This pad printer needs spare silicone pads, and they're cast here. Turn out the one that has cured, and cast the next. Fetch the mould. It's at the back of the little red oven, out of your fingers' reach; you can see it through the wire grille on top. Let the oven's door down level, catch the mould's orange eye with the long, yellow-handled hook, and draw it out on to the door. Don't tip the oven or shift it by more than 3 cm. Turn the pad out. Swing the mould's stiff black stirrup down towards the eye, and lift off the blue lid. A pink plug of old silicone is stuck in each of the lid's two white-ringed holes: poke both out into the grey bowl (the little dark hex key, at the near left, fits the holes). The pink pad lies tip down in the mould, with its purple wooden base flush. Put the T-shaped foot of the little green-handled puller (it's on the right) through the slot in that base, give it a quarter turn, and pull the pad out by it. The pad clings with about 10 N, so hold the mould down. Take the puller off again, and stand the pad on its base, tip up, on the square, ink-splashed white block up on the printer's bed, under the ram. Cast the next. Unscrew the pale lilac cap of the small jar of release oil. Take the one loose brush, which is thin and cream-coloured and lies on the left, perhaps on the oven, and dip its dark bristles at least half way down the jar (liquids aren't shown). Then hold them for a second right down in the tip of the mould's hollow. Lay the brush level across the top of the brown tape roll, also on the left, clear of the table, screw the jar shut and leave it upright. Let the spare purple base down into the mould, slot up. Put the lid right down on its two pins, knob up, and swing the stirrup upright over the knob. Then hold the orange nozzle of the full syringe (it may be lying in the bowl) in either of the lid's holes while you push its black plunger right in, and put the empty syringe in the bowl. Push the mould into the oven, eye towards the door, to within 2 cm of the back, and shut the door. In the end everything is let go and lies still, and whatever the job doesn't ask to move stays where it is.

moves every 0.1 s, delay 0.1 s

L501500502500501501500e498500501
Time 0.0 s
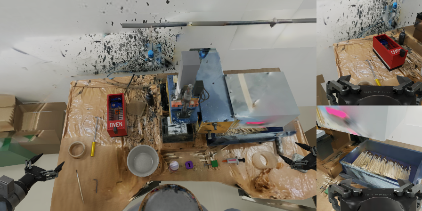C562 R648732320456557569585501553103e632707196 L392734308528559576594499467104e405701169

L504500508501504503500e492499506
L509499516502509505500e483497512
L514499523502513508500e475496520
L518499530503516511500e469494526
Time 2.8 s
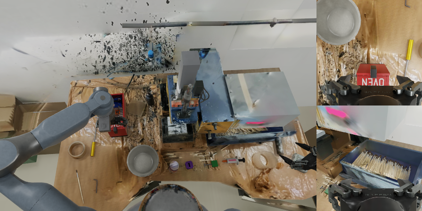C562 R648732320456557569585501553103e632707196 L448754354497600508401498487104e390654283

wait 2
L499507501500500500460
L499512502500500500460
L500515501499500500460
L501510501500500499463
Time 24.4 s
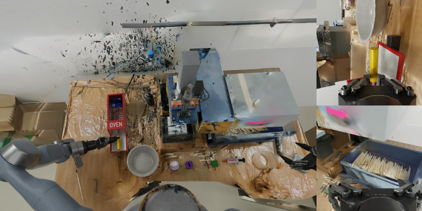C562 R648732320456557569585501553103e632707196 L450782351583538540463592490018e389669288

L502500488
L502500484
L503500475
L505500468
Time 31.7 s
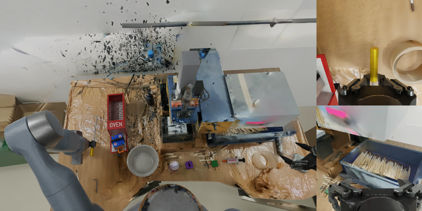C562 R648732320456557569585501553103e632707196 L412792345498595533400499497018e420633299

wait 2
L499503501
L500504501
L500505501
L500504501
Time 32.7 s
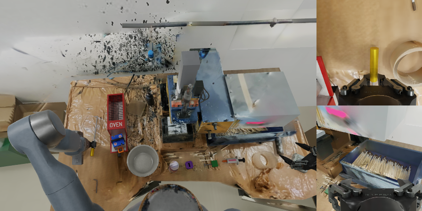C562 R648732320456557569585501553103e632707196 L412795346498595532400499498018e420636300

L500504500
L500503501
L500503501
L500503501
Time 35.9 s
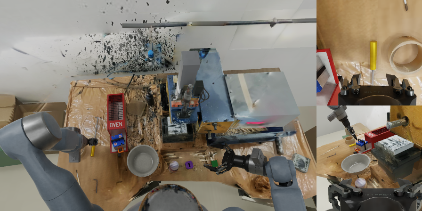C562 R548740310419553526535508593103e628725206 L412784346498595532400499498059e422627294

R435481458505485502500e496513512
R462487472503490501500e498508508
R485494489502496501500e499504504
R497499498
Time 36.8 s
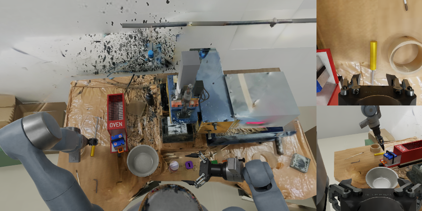C562 R530734299415550517521503598103e626730209 L412784346498595532400499498060e422627294

R493498510501503503500e498506505
R490497516501504506500e496508505
R486495521501505508500e495511509
R484495525501506508500e494514512
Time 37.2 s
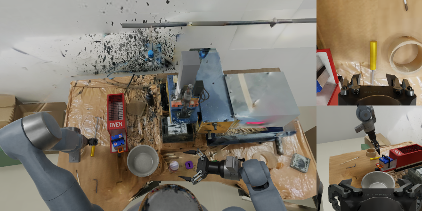C562 R526733305413543523527503596103e625733212 L412784346498595532400499498060e422627294

R481494528501506509500e492516514
R478493531501507510500e491517516
R476494533500508511500e489518517
R473494533499509512500e488519519
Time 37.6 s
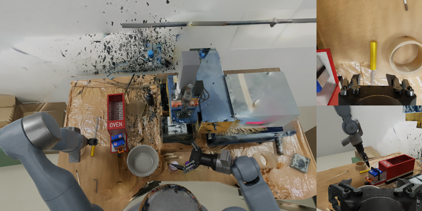C562 R518731318411530534537506593103e622739218 L412784346498595532400499498060e422627294

R471496533498509511500e487519522
R468498532497508510500e486519526
R465500531496508510500e486518529
R462503528495507509500e485517531
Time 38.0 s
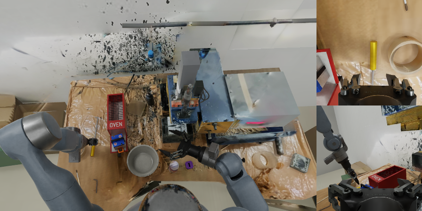C562 R506730333413518546548515586103e616747228 L412784346498595532400499498060e422627294

R458506523495507507500e484516533
R456509519494507505500e483514535
R453513513493505504500e483512536
R453517509493504502500e482510538
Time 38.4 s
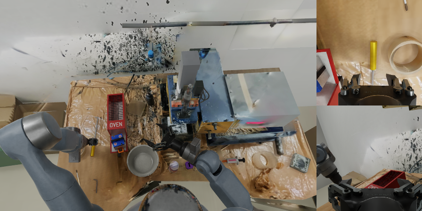C562 R489734342417514554556527579103e610753242 L412784346498595532400499498060e422627294

R453523503493504499500e482507538
R454526497494503496500e482505539
R456528491495502494500e482502539
R460531489496503493500e482500539
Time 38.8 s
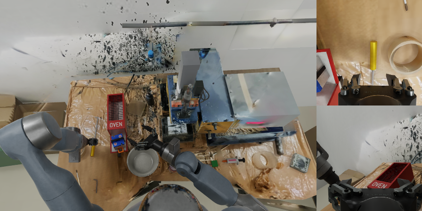C562 R471744343422523558562531572103e603755258 L412784346498595532400499498060e422627294

R465534485496502491500e483497538
R471536483497501489500e483495536
R478534484500502488500e484494534
R485534484501502488500e485492532
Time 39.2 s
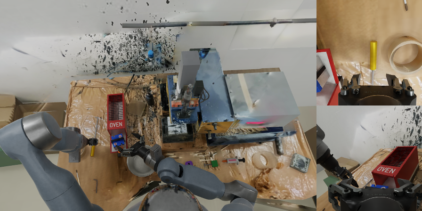C562 R459758337429537560570525567103e597754272 L412784346498595532400499498060e422627294

R490533485501501488500e486491530
R496531488502501488500e487491527
R499527491503502488500e488491524
R502524493504502489500e489491521
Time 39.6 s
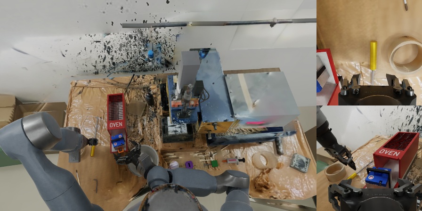C562 R457771332438548563575511565103e592750283 L412784346498595532400499498060e422627294

R504519494504501491500e492491518
R505517496503501493500e495492514
R504511499502500495500e496495510
R502507500501500497500e498497506
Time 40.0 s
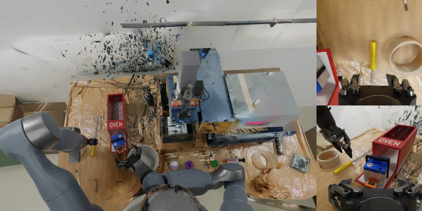C562 R458777330444551566576501565103e589748289 L412784346498595532400499498060e422627294

R502503501e498499503
hold
hold
hold
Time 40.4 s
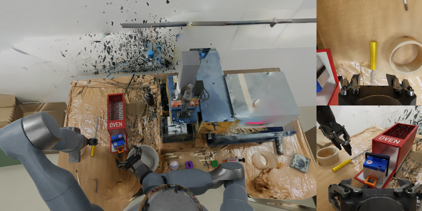C562 R458778330445551566577499564103e589747290 L412784346498595532400499498060e422627294

hold
R499506503499500499464
R498511504498500498464
R497511505499501498474
R498506504499501499492
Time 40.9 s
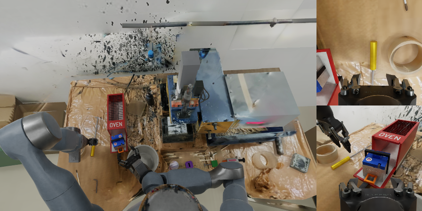C562 R458781331446553565577499564069e588747291 L412784346498595532400499498060e422627294

R498506503e497497506
R498506503499500499500e497496507
R498505503
R498505503
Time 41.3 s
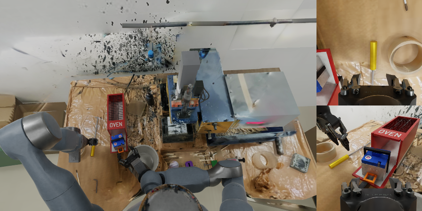C562 R457783332447555565577499564068e586747292 L412784346498595532400499498060e422627294

R497506502499500499500
R498505502
R499501501
hold
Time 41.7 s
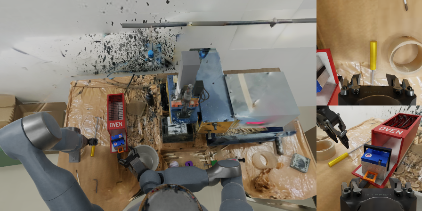C562 R457785333448556564577499564068e586747293 L412784346498595532400499498060e422627294

hold
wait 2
R499499501500499500460
R499500501500499500460
R500500501500500500460
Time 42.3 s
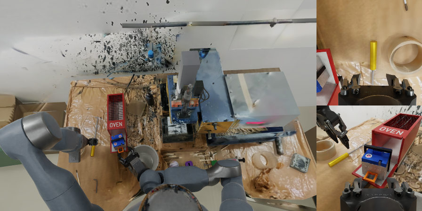C562 R456785332447556564576500564038e586747293 L412784346498595532400499498060e422627294

R502501501500501499462
R502501501500501499470
R501501501500500500470
R501501501500500500470
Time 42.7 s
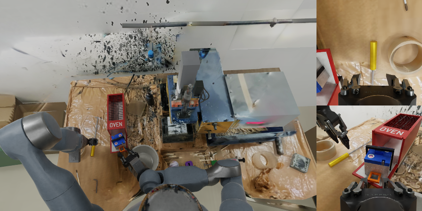C562 R456785333447556564577499564032e586746293 L412784346498595532400499498060e422627294

R503501502500497500490
R505501504500494500490
R506501505500494499490
R507501504501494499490
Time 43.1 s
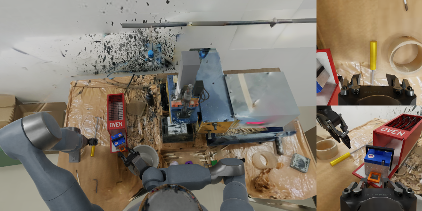C562 R457785334443556560572499569032e589744294 L412784346498595532400499498060e422627294

R505500503501496500490
R503501502e504494505
hold
hold
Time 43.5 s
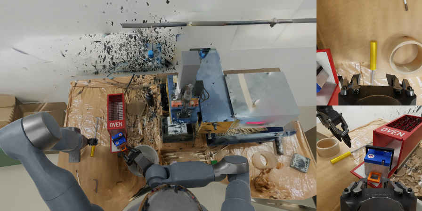C562 R458785334441556558570499572032e593741296 L412784346498595532400499498060e422627294

hold
hold
R501501500500495500490
R500500500500490500490
R501500500500488499490
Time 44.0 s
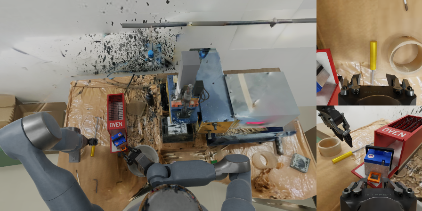C562 R458785334437555554564499577032e595737298 L412784346498595532400499498060e422627294

R500501499500487499490
R500500499500487500490
R501500499500487500490
R501501500500493500490
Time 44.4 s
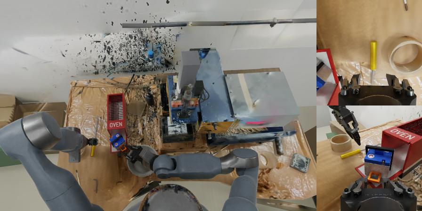C562 R458785334427556541548499588032e600731301 L412784346498595532400499498060e422627294

hold
Re499497503
Re499497503
hold
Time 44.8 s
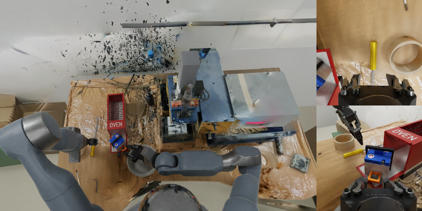C562 R458785334427555540547499588032e601728303 L412784346498595532400499498060e422627294

hold
hold
R500500500500501500514
R500500500500501500514
R499500500501508501511
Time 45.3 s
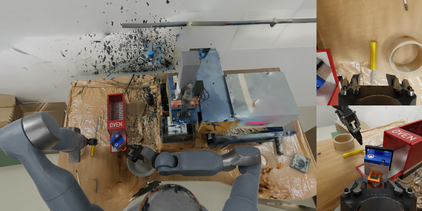C562 R459785335427556541548499588041e600730302 L412784346498595532400499498060e422627294

R498500499501515503500
R496499494500517504500
R496498496501518504500
R495497496501510503500
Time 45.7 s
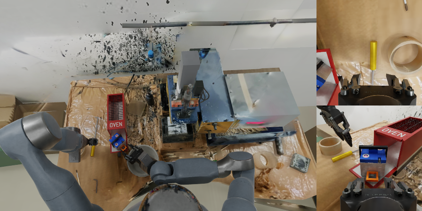C562 R459785336439552560569498572044e596737298 L412784346498595532400499498060e422627294

R497500495
hold
hold
hold
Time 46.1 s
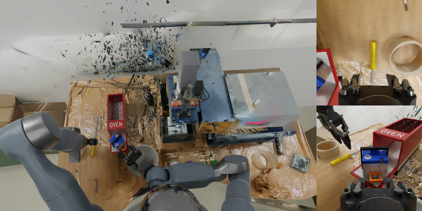C562 R458785334439551561570499571044e593740296 L412784346498595532400499498060e422627294

R500499500500500500460
R500499500500500500460
R500499500499500500469
R500500500499500500474
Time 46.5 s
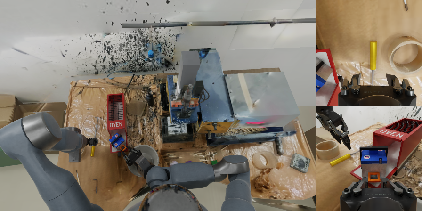C562 R458785335439551561570499571028e593741296 L412784346498595532400499498060e422627294

R500499500500500500473
R500499500500499500473
hold
hold
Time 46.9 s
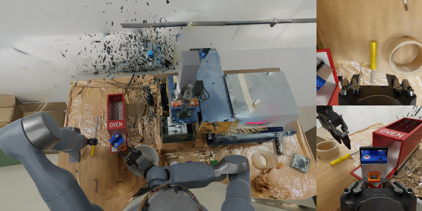C562 R458785335439552560570499571028e593740296 L412784346498595532400499498060e422627294

hold
hold
L511484495498493499528
L523468491495485499528
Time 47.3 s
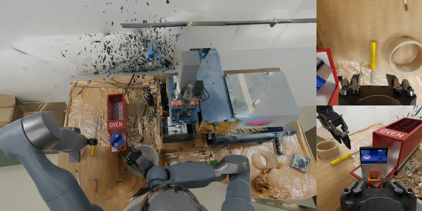C562 R458785335439552560570499572028e593740296 L413782344496595530400499492068e424624292

L531461493495484498519
L531464492495485497505e511473473
L529470493494485497500e505480477
L530474496494485496500
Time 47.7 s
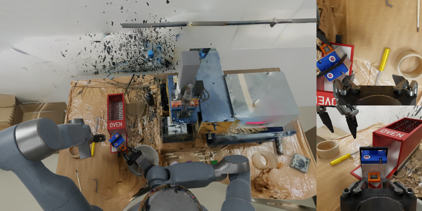C562 R458785335439552560570499572028e593740296 L424768340493598520405500468087e430614284

L528482499492486496500
L526488504491486495500
L523495510492487495500e491509508
L520501512492487495500e483515512
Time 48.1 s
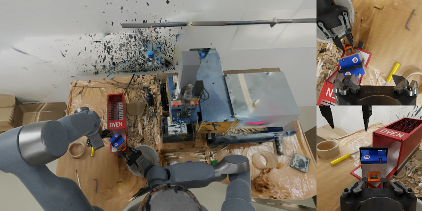C562 R458785335439552560570499572028e593740296 L435763339496600505414500448087e433612284

L520504512492487493500
L516504513493490494500
L511504512495492496500
L506502508498496499500e483512504
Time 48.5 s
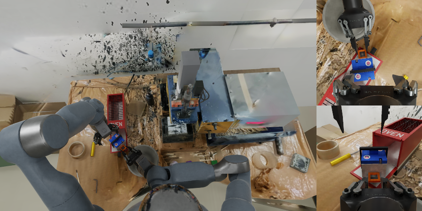C562 R458785335439552560570499572028e593740296 L442765342505600494424500435087e429618289

L504502505498497499500e479512502
L507503505497495497500
L506503506497496497500
L504502506498497498500
